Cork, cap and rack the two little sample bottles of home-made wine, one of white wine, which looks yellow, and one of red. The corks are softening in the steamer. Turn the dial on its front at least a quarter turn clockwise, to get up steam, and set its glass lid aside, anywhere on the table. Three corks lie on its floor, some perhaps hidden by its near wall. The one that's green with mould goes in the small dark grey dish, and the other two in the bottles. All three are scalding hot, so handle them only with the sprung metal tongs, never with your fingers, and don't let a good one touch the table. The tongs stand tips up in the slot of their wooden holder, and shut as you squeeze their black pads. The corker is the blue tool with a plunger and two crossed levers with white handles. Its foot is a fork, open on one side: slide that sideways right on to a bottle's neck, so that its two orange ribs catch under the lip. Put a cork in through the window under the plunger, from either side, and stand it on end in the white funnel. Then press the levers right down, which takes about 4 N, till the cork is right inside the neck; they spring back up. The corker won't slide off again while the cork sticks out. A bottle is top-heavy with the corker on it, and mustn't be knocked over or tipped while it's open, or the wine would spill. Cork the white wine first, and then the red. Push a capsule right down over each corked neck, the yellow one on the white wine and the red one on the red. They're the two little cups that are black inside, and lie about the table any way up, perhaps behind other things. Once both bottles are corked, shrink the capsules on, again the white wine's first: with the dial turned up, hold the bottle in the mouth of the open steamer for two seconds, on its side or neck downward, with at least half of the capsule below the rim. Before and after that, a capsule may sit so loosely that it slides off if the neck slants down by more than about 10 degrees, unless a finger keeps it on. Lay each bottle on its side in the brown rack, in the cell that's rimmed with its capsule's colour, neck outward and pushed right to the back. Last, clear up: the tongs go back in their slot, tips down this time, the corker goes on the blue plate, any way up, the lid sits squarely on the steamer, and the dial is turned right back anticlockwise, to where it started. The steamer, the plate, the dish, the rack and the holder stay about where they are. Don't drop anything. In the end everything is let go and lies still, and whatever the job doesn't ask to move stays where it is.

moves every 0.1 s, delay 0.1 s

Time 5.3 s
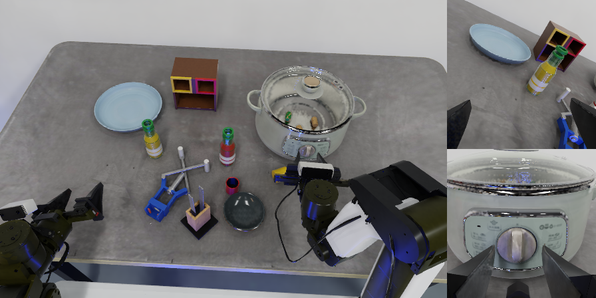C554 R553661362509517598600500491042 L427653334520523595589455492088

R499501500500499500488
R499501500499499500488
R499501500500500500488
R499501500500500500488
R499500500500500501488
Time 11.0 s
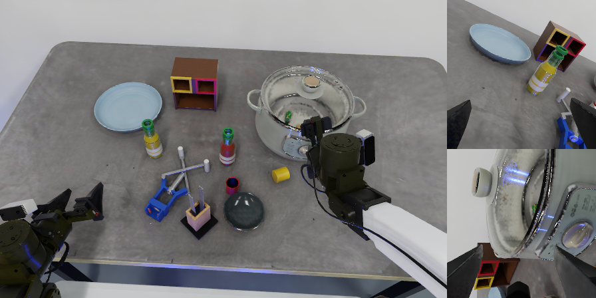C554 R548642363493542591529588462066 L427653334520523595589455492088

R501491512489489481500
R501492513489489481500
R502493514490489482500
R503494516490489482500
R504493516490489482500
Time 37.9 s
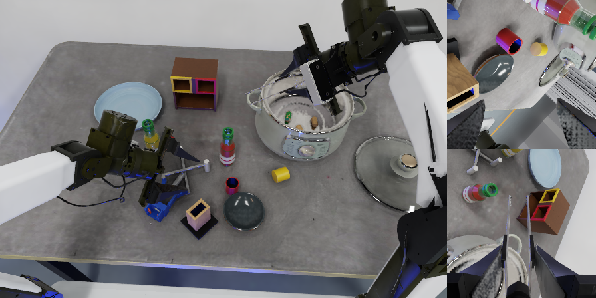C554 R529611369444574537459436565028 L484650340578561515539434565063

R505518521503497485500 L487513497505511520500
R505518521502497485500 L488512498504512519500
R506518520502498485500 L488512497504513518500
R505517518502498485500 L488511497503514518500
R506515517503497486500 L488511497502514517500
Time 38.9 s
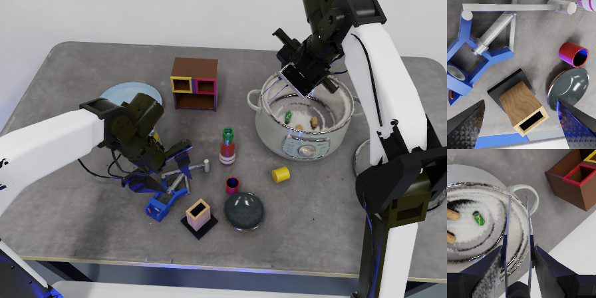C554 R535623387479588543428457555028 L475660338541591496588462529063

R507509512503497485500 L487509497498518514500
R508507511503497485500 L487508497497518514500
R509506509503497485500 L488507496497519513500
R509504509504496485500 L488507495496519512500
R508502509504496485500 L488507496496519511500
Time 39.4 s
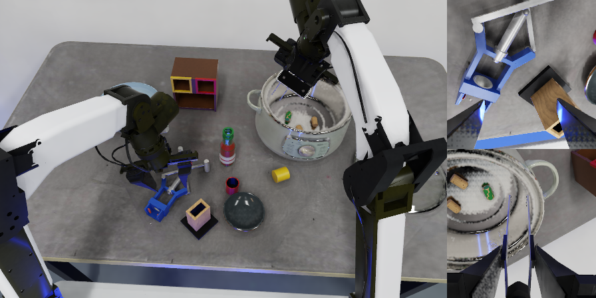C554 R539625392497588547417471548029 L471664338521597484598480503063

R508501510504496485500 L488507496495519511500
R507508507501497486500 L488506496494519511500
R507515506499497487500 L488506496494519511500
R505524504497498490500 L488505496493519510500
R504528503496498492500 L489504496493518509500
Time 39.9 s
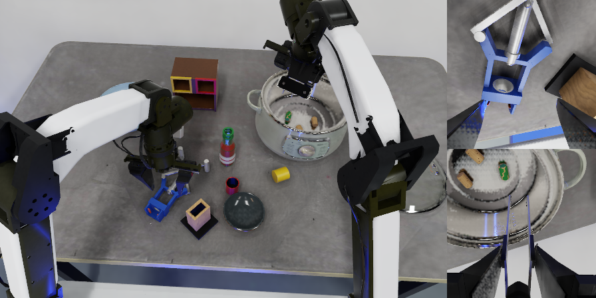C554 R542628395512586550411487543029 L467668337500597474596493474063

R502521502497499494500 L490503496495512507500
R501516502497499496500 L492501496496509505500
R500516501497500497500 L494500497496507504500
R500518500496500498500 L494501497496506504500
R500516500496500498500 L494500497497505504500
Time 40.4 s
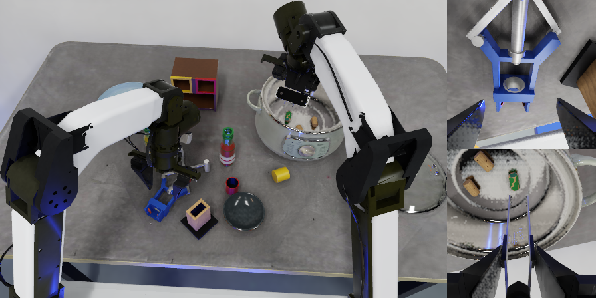C554 R543636396516588545409495542029 L465670337488594468591497458063

R500514500497500498500 L495500497498505503500
R500514500497500498500 L496500498498505503500
R500513500497500498500 L496500498497504503500
R500514500497500498500 L495500497497504504500
R500512499497500498500 L495499497498503503500
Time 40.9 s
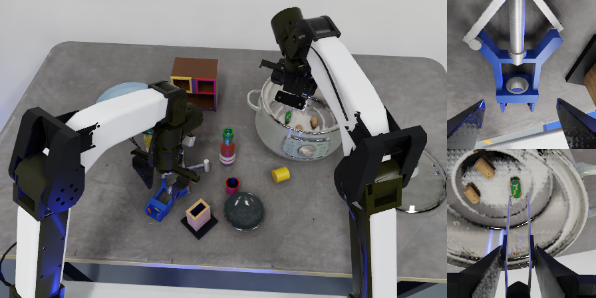C554 R543640396517589543409497542029 L464670337484593467588498452063

R500509499 L496498497499502503500
R500506499 L497498498
R500506499 L497498498
R500506499 L497498498
R500506499 L497499498
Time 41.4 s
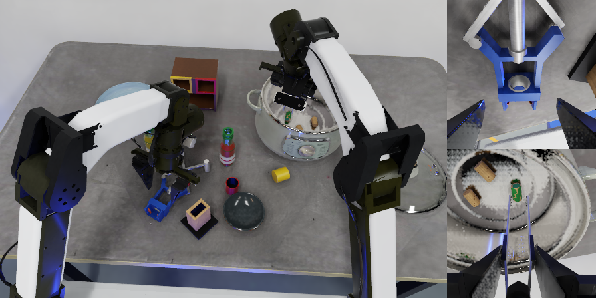C554 R543641396517589542409498542029 L464670336482593467587499450063

R500505499 L498499499
R501503499
hold
hold
hold
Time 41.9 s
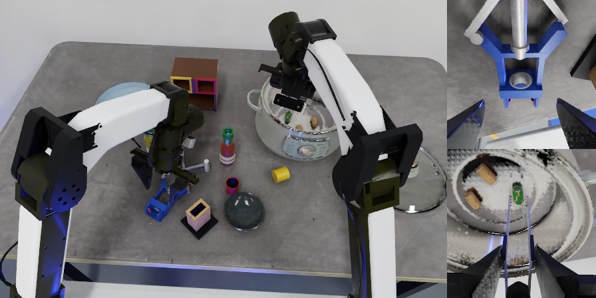C554 R543642395518589541409499542029 L463670336481592467587500450063

hold
L499509498
L498516496
L498517495
L499514497
L499511498
L499509498501500498500
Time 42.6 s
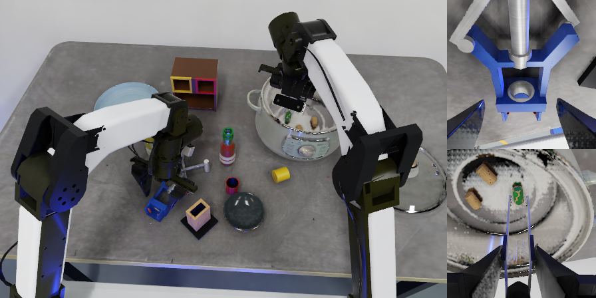C554 R543642395518589541409499542029 L462676334480592466587500450063

L499506498
L500506498
L500507498
L500507497
L500506498
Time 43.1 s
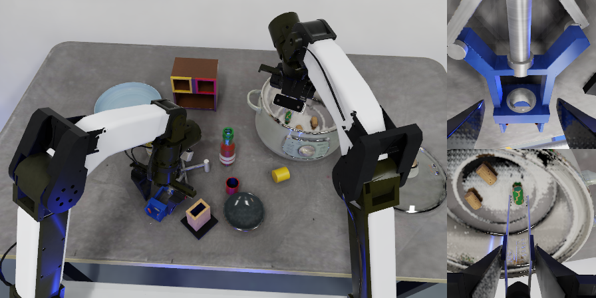C554 R543642395518589541409499542029 L461679333481592467587500450063

L500503499
hold
L500500499500500500460
L500500499500500500460
L500500499500500500460
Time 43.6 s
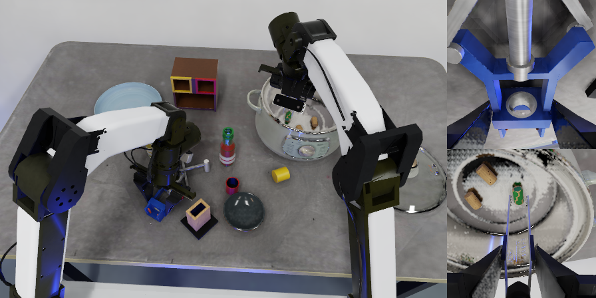C554 R543642395518589541409499542029 L461680333481592467587500450048

L500500499500500499460
L500500499500500500460
L501500500500500500460
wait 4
R500502502500497500500
R501505503499495500500
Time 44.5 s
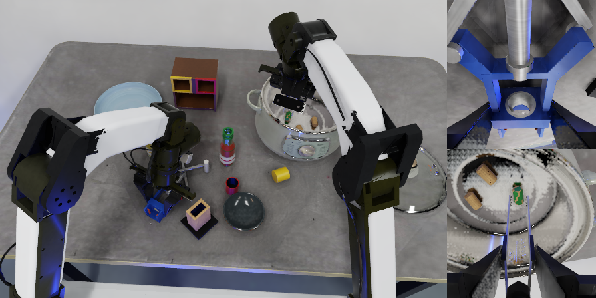C554 R543642395518590541409500542029 L461680332481592467587500450046

R501504503500495501500
R500503503500495501500
R499502504500493501500
R499500504501494501500
R499502503501495501500
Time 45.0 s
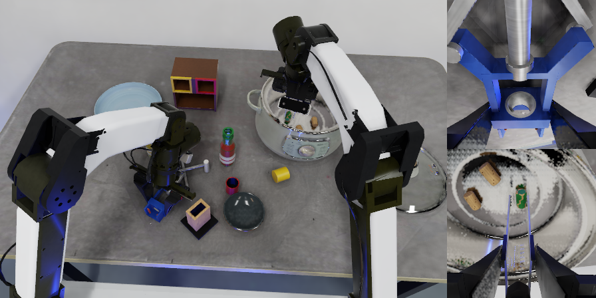C554 R545646396516590540406501534029 L461680333481592467587500450046

R498502503501496501500
R498500502501497501500
R499501502
R499503502
R498501502
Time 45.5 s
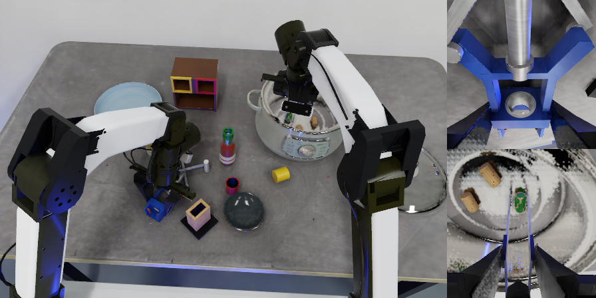C554 R545649397514591540405502530029 L461680333481592467587500450046

R498501502
R498502501
R498502501
R498502501
R498504501
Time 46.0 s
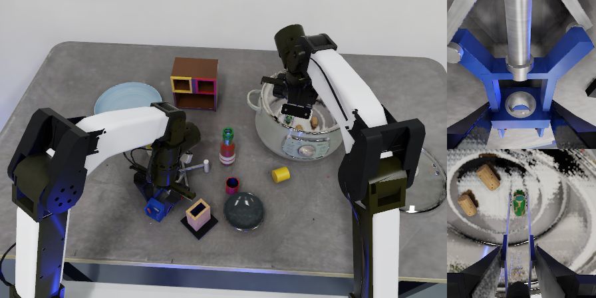C554 R545651397514590541405501530029 L461680333481592467587500450046

R500500500500500500500
R500500500
hold
hold
hold
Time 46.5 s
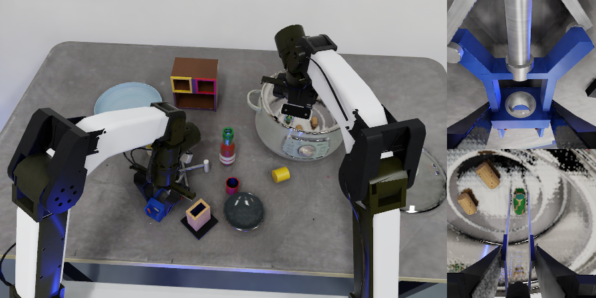C554 R545651398514590541405501530029 L461680333481592467587500450046

R500500500500500500472
R499500500501500500472
R500500500500500500474
R499500499500500500474
R500500499500500500474
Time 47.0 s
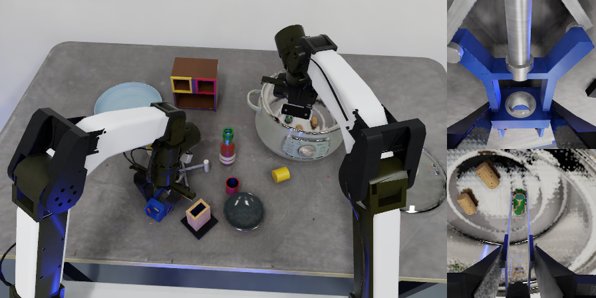C554 R545651398514590542405501530027 L461680333481592467587500450046

R500500500
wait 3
R499485497 L500486500
R498470495 L500471500
R496462488503502502490 L499471498503500496490
R495465482504503504490 L498479496505499491490
R495467481505504504490 L499487496505499489490
R493469479506505505490 L500492498507499486490
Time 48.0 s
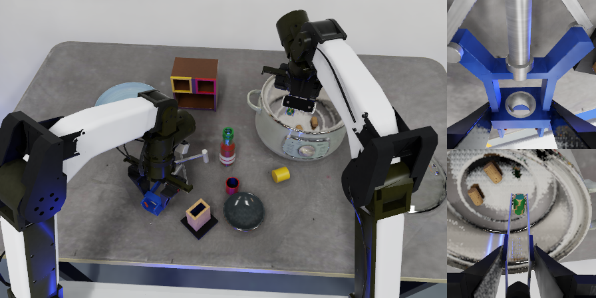C554 R544638392513589543405498532027 L461670332487595471587497451046

R491473476506507506490 L501495498509500483490
R489476475506508506490 L502496499512501482490
R489478475505509507490 L503496501513501481490
R487483473504511507490 L503495501514502481490
R486486470503512507490 L503494502514502481490
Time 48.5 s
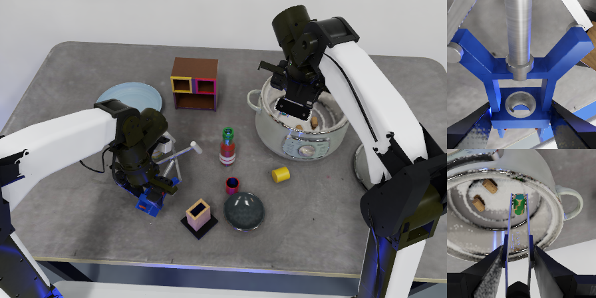C554 R538628380510587548409489541027 L460668330512598485585482451046

R484494470502513506490 L504494502515503482490
R483501471501513506490 L504494502516503483490
R483507472500514506490 L505493502517504483490
R483508472500514506490 L504492503518504483490
R484511474500514504490 L504491503519505484490
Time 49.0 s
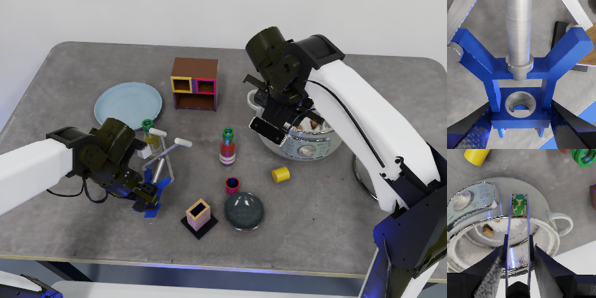C554 R529629365512588545419483556027 L459666329537593505578471444046

R484514475499513503490 L505490503520505485490
R485517476499512502490 L505490503520506485490
R486518476499512502490 L504490504521506486490
R486518476499512501490 L504489503521506487490
R486518477499511500490 L504488503522506488490
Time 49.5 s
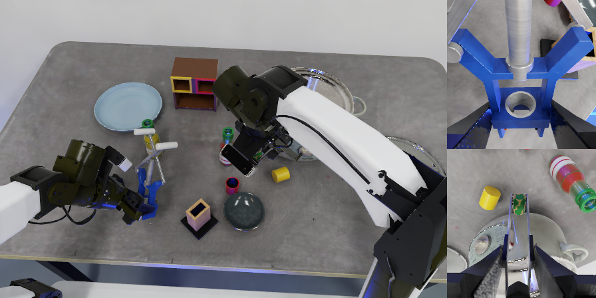C554 R521638353519590539429485569027 L458664328556579525568472433046

R487520477498511498490 L504487503523506488490
R488521476498510498490 L503487502523506489490
R493512485499507499490 L504488503516505493490
R495509486499506499490 L504488503516505494490
R495509485499505498490 L503489502516505494490
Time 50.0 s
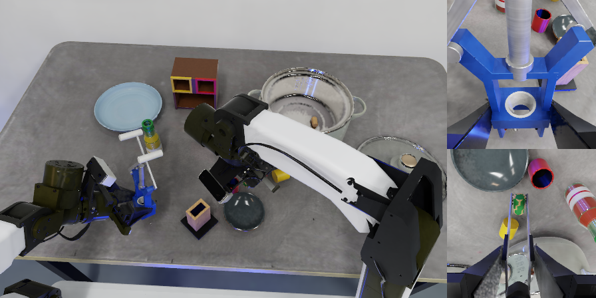C554 R516648342527591532439491579027 L458662328569560540561483423046

R493511483498504497490 L502489501516505494490
R496506490499503498490 L503490501512504496490
R498504492499503499490 L503491501511504497490
R498503491499503499490 L503492501510503497490
R497504491 L502492500510503497490
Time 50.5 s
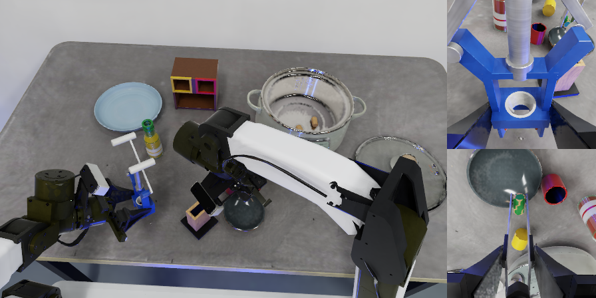C554 R513652337532591528442495581027 L458661328573552545558490419046

R497503492499502499490 L502491501510503497490
R497503493 L502491501509503497490
R497503493499502499490 L503492500508503497490
R497502494 L503492500508503498490
R498502494499502500490 L502492500508503498490
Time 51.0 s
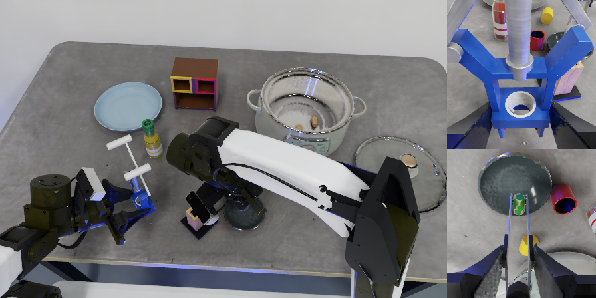C554 R512654333536590525443499582027 L458660328575546548556495417046

R498500496 L502493500507502498490
R499500498 L502494500505502498490
L502494500504502498490
L503494500504502499490
L503494500504502499490
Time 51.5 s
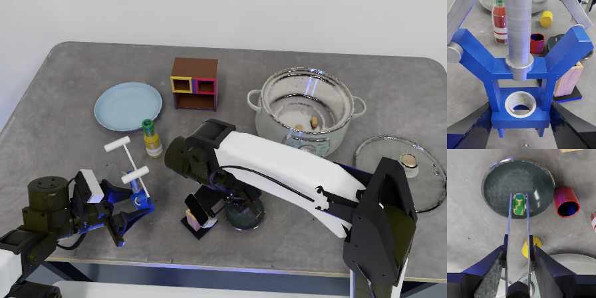C554 R512654332536590525444499583027 L458659328576543549555497417046

L502496501503501499490
L501498500
hold
hold
hold
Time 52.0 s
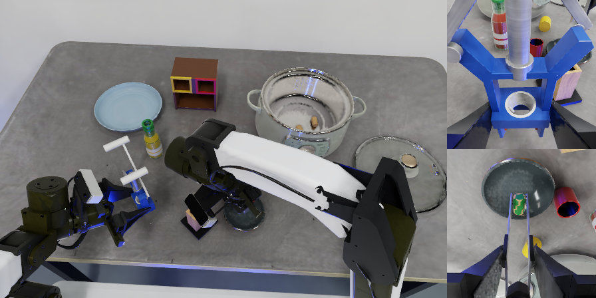C554 R512654332536590525444499583027 L458658328577541549555499416046

hold
R499502500
R498505499
R498506499
R499507499
R499508499
R499507499
R499507500
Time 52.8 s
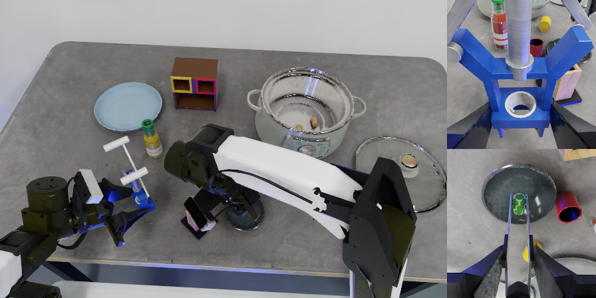C554 R512657331536590525444499583027 L458658328577541549555499416046

R499508500
R499507500
R499508500
R500508500
R500507501
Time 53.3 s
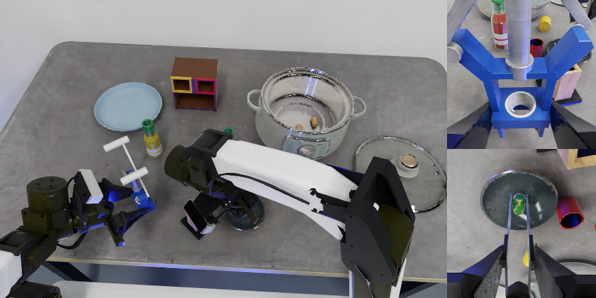C554 R512660331535590525444499583027 L458658328577541549555499416046

R499507501
R500509501
R500508500
R500500500
hold
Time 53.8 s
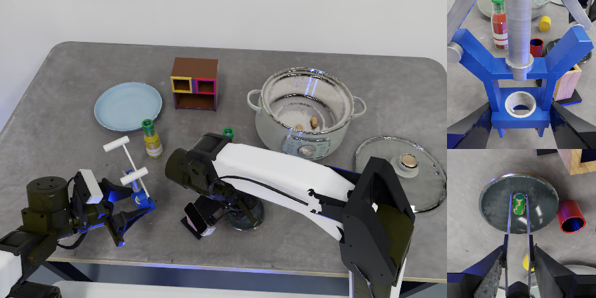C554 R511661331535590525444499583027 L458658328577541549555499416046

hold
hold
hold
R500501500500500501508
hold
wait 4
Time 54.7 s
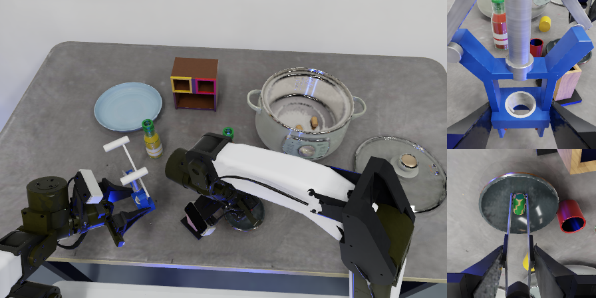C554 R511661331535590525444498583027 L458658328577541549555499416046

hold
hold
hold
R500501500500500500509
hold
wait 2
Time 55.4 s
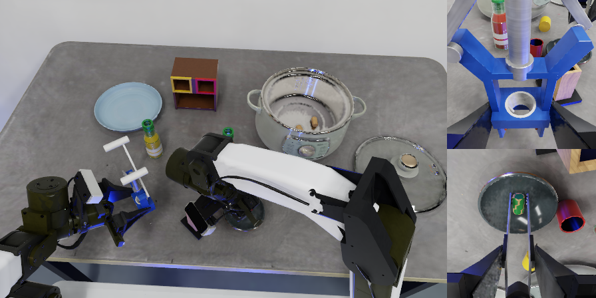C554 R511661331535590526444498583028 L458658328577541549555499416046

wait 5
R500488499500500499506
R500476499
R510472509499498502500
R521474519498496504500
R521479521498496504500
R519481521499494503500
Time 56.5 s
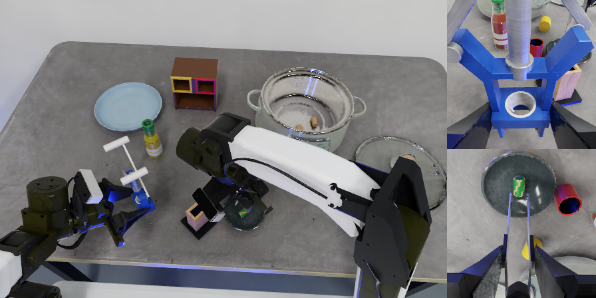C554 R516654334531593522444499583028 L458658328577541549555499416046

R519480523500493504500
R522477527501492504500
R524470532503490503500
R526465536503488502500
R528460539505487500500
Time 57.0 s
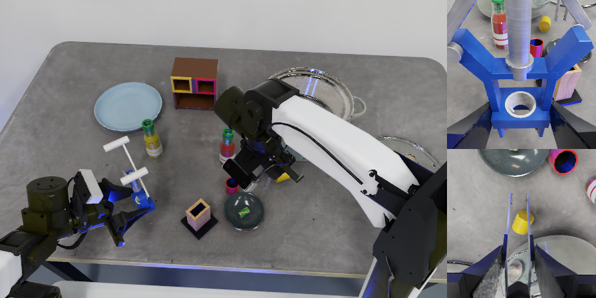C554 R527645346522595523436496576028 L458658328577541549555499416046

R529461538505486498500
R525468533503487497500
R522475529502488496500
R520479526502489496500
R521482528503488496500
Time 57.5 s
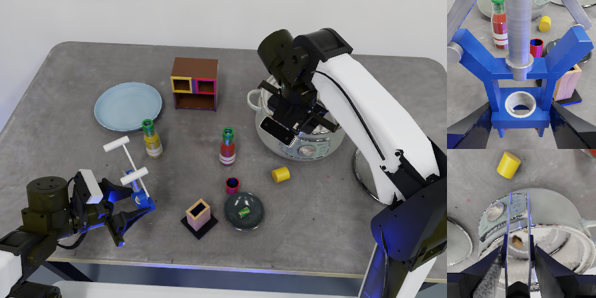C554 R539630364518593532422493562028 L458658328577541549555499416046

R522485530503488495500
R521487531502488495500
R521494531502487495500
R522501530501487495500
R521504531501487495500
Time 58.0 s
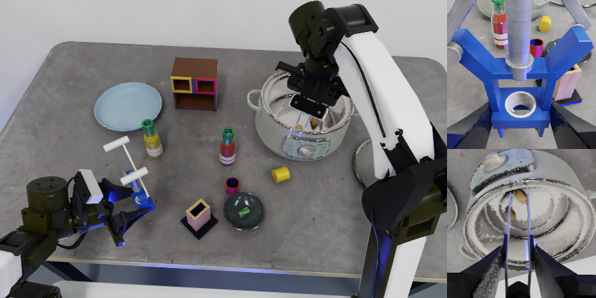C554 R550628378516592535412497547028 L458658328577541549555499416046

R519509530502488496500
R518514527502488497500
R517515525502489497500
R512510517501492497500
R509508513501494498500
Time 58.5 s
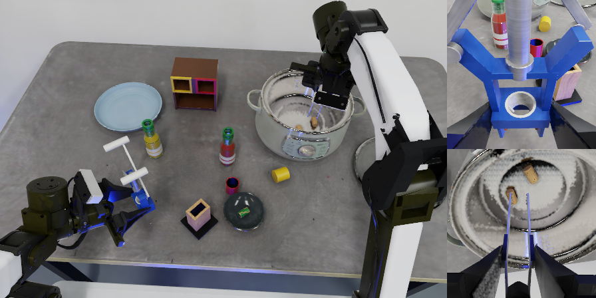C554 R558635388512592538405499533028 L458658328577541549555499416046

R507508511501495498500
R509509512501496498500
R508508510501496498500
R507506508501497498500
R506504506501498498500
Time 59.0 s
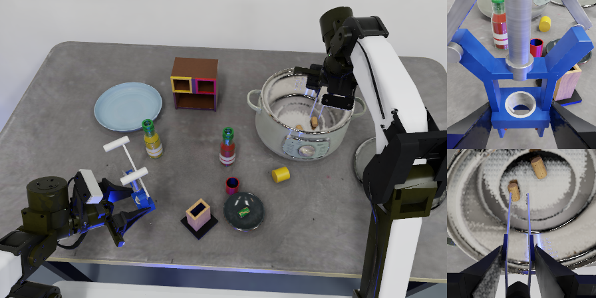C554 R561640392509592538403499525028 L458658328577541549555499416046

R506503506501498498500
R506503506
R506504506501498498500
R505504505
R505501503
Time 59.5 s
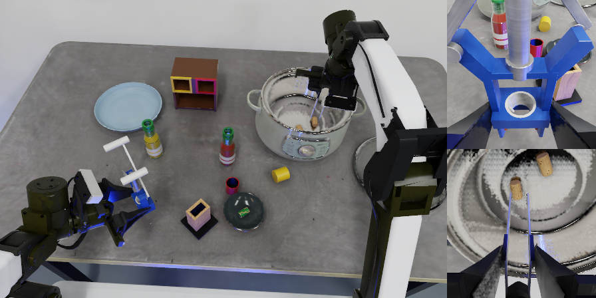C554 R562643395507592539402499521028 L458658328577541549555499416046

R504499502
R503497501
R503497501
R503497501
R503497501
R503497501
R502498500
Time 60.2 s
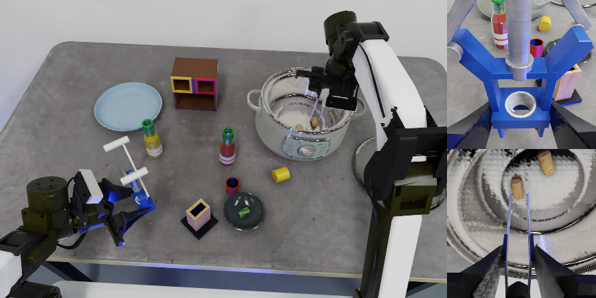C554 R562643395507592539402499521028 L458658328577541549555499416046

hold
hold
hold
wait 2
R500503501500500499509
R499506501
